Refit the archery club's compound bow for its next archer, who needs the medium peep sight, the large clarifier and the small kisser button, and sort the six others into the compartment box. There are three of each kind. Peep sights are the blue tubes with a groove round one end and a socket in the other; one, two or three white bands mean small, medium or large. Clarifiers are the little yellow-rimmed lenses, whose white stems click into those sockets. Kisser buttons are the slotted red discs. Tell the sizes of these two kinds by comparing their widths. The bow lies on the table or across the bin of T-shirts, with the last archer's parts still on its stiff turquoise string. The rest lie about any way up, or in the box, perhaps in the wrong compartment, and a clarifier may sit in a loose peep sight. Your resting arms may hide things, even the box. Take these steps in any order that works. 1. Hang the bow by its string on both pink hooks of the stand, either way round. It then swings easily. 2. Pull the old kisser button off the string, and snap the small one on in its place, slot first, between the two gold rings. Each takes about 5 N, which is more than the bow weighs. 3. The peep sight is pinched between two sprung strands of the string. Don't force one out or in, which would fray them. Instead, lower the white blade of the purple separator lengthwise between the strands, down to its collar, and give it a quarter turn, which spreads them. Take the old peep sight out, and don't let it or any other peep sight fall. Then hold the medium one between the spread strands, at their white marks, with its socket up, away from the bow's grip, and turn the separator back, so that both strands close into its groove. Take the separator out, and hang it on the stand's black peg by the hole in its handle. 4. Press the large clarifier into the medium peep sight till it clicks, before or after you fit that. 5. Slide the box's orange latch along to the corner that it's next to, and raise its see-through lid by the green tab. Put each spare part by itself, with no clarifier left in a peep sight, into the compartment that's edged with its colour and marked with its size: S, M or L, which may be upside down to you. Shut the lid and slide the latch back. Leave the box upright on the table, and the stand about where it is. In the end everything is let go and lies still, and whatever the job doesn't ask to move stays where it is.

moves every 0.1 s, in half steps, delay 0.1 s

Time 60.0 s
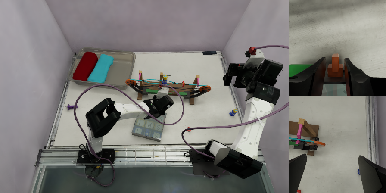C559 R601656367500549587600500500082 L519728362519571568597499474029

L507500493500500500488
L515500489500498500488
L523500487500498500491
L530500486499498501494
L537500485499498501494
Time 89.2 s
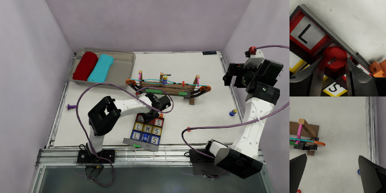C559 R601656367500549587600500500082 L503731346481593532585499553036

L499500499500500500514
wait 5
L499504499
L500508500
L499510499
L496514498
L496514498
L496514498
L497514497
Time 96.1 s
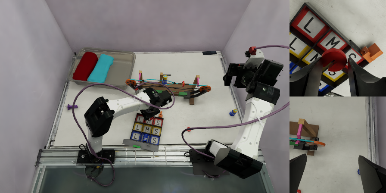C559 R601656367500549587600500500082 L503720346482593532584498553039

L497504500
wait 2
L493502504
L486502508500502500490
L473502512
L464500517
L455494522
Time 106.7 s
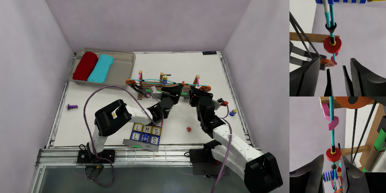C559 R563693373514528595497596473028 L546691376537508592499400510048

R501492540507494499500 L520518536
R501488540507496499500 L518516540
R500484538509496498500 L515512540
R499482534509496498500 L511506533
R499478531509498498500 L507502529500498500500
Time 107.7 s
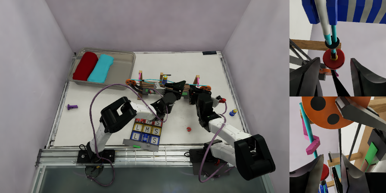C559 R565700380514532594497595468028 L551693384538508592499400509048

R495460515510498499500 L497506508
R495464513510498499500 L497504508
R495464513510498502500 L498504507
R497470508510500502500
R498476507507500502500
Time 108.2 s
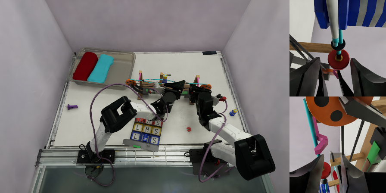C559 R564697381514530594499595470027 L550693385537508592499400509048

R500482506506500503500
R500484503506500503500
R500486503506500503500 L500504497
R500488503 L500504497
R500488503 L500504497
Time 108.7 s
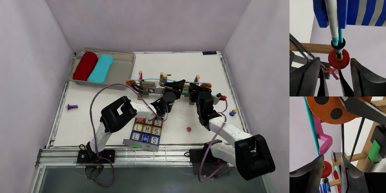C559 R564697381513529595499596470027 L550693385537508593499400509048

R500488503 L500504497
R500488503 L500504497
R500488503 L500504497
R500488503 L500504497
R500490503 L500504497
R501490501 L499506499
R500492500 L499506499
R502514496 L499506499
R502550487482500495500 L499506499
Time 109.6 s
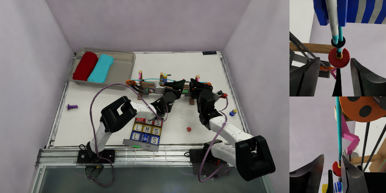C559 R564687384513518598496598482027 L550693385537508593498400509048

R503566486478500493500 L499506499
R500500500500500500500 L500500500500500500500
R500500500
hold
hold
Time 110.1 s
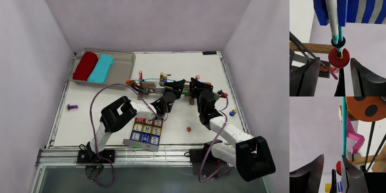C559 R564687384513518598496598483027 L550693385537508593498400509048

R500504500
R500506500
R501508499
R501508499
R501508499
R499508493496500498500
R499510487494502500500
R499514482493502498500
R501518477490502498500
R501528480483500496500
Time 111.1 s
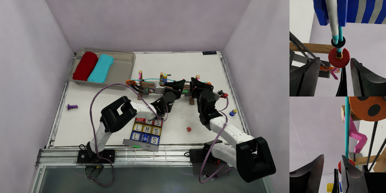C559 R564686383513517598495598483027 L550693385537508593498400509048

R505542485475500493500
R505544490475500493500
R504534496478500493500
R503514500486500497500
R500502503494500500500
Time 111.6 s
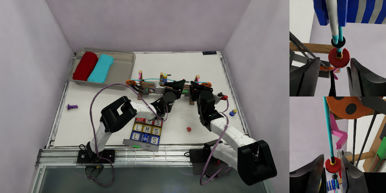C559 R564692380514528595498596472027 L550693385537508593498400509048

R498494504
R498494504
R498492504
R498492504
R498492504
R498492504
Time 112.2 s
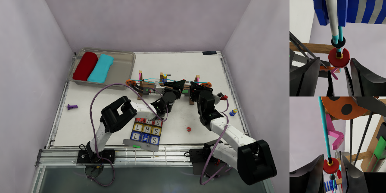C559 R564692381514528595497596472027 L550693385537508593498400509048

R499496501
hold
hold
hold
hold
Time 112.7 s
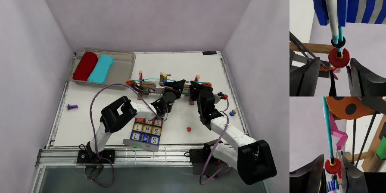C559 R564692381514529595497596471027 L550693385537508593498400509048

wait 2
R498498504501500499500 L497500500500494500500
R498496507 L496502498500490500500
R501498510503498497500 L496502498500488500500
R501494513 L496502498499486501500
R501492513 L497502500497486500500
R500490511507498499500 L499502501497486500500
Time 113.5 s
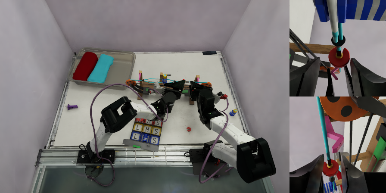C559 R564694382514530594498595470027 L550693385535508594499400509048

R498488513507498499500 L499502501499486499500
R500486511509500498500 L499502501499486499500
R501486513509500498500 L500502500499488499500
R501486513509500498500 L503500500499490499500
R501486513506500497500 L503500500499490499500
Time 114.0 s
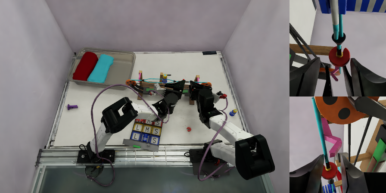C559 R564694383513530594497595470027 L550693384531508595498400509048

R502488511506500497500 L501500501499492499500
R501486510506500497500 L501500501499494499500
R501488507506498497500
R500488506506498497500
R500488506506498497500
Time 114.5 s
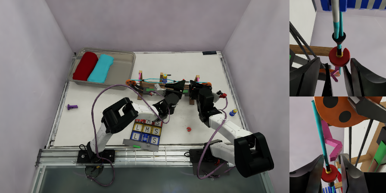C559 R565694384513530594497595470027 L550693385529508595498400509048

R498488504506498497500
R500490503504500496500
R500492503
R501494501
hold
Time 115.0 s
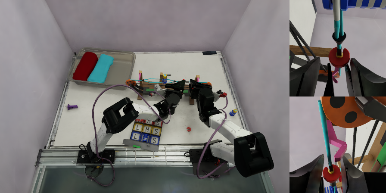C559 R564693385513528595498596472027 L550693385527508596497400509048

hold
hold
hold
R501502499500502500472
R503502500500502500472
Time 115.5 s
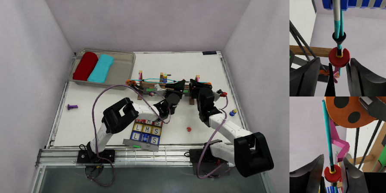C559 R564693385513527595499596472018 L550693385527508596497400509048

R501502499500500500482
R504504499500502503495
R501504499500502503495
R500504497500500503495
R500504497
R503504497
R500504497
R499504499
R499504493
R498504489497502503495
R499504484
R502504482
R501504480
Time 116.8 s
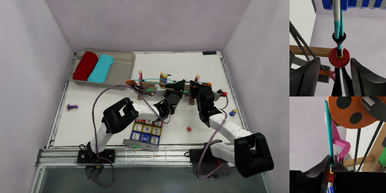C559 R565693384514528595500596472005 L550693385527509596498400510048

R499500482503502503495
R498496486 L500492500
R496494487506500500495 L500490500
R495492491507498499495 L500488500
R495494491507498499495 L500488500
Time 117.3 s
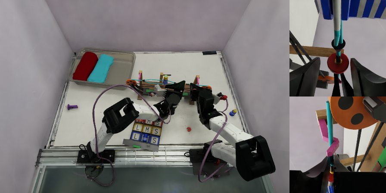C559 R565695382515529594497596471005 L550695385527510596499401510048

R495498491507496499495 L500488500
R493500493506496500495 L500488500
R493506493 L500488500
R493510493500496500495 L500488500
R493510493 L500490500
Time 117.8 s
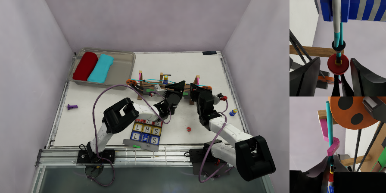C559 R565694382516526595497596474005 L550694385527510596499401510048

R492512494 L500490500
R492512494 L500492500
R492512494 L500494500
R492510494 L500494500
R492512494 L500496500
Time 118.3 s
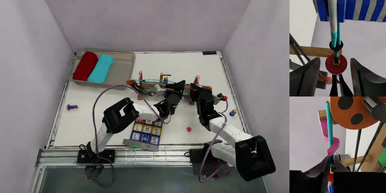C559 R565694382516526595497596474005 L550694385527509596498400510048

R492510494 L500496500
R492510494 L500496500
R493510495 L500496500
R493510495
R496510496
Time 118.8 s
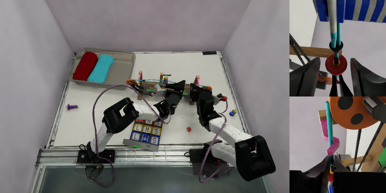C559 R565694381516525595497597475005 L550694385527509596498400510048

R496510496 L500496500
R496510496
R496510496
R496510496
R496510496
R497510497
R497510497
R496510498
R496510498
R497510497
R497510497
R496510498
R497508500
R499508499
R499508499
R497508500 L500498500500500500460
R497508500 L500498500500500500460
R497506500 L500498500500500500463
R499506499 L499504499499500501469
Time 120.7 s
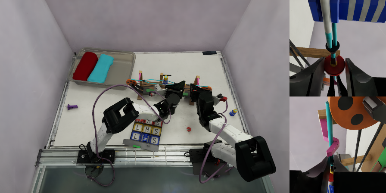C559 R565694381515526595497597474005 L550693385527508596497400509032

R499506499 L499504499499500501469
R497504500 L499504499499500501469
R497504500
hold
hold
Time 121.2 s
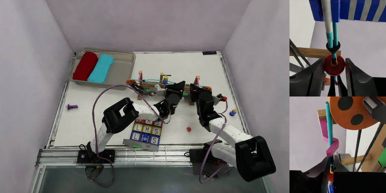C559 R565695381515526595497597474005 L550693385527509596498400510032

hold
R501502501 L499500496
L500500492
R503504503 L502500487
R501506504 L502500482
R501506504 L504498478
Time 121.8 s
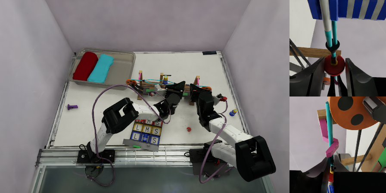C559 R565695381515526595497597474005 L550693384527509596498400510032

R503504503 L504498472
L503496465501498499490
L503496456
R504502502 L503498453
L500498456
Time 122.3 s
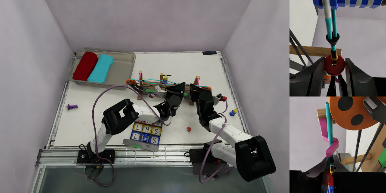C559 R565695381514526595497597474005 L550693381525509597500400510032

R504500502 L502498463
L497500470
L491506481
L486514485499498499490
L488514490
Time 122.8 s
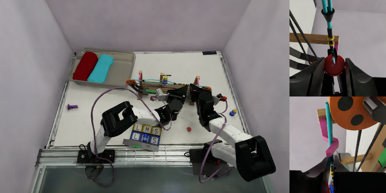C559 R565695381514526596497597474005 L552691375528508596499400509032

L488512492
L489510497
L487512501
L489512500
L489512500
L489512500
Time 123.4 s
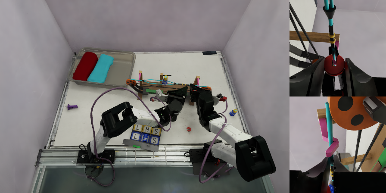C559 R565695381514526596497597474005 L552692374528509595499400509032

L492508500
hold
hold
hold
hold
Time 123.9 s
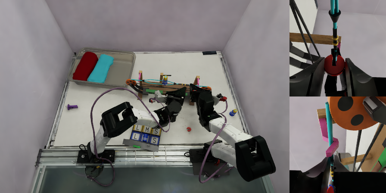C559 R565695381514526596497597474005 L550692374527508596497400509032

hold
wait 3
R504500502501502499525 L500500492
R504500502501502499525 L499498484498502504490
R504500502501502499522 L498500477501506516490
R511486503506506497500 L497500473502512526490
